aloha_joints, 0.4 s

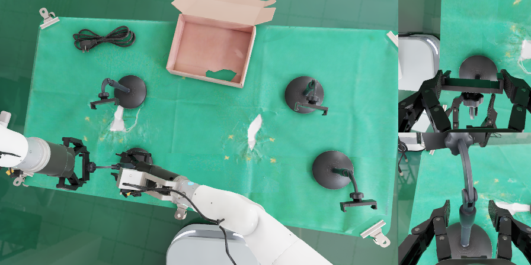R joints 73 -69 -78 66 -49 -26 -3, 413 197 132, 21 88 -42, 97 -22 3, 54. L joints -133 76 131 -42 56 88 159, 405 262 195, -15 10 -98, 99 2 -15, 75. Camera 454 -192 969, 6 18 -98, 2 -98 -18
[-2.323, 1.335, 2.285, -0.730, 0.971, 1.534, 2.773, 0.75, 1.268, -1.212, -1.356, 1.149, -0.847, -0.455, -0.051, 0.53]

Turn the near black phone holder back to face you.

[-2.323, 1.335, 2.285, -0.730, 0.971, 1.533, 2.773, 0.56, 1.156, -1.223, -1.342, 1.148, -0.861, -0.337, -0.074, 0.24]
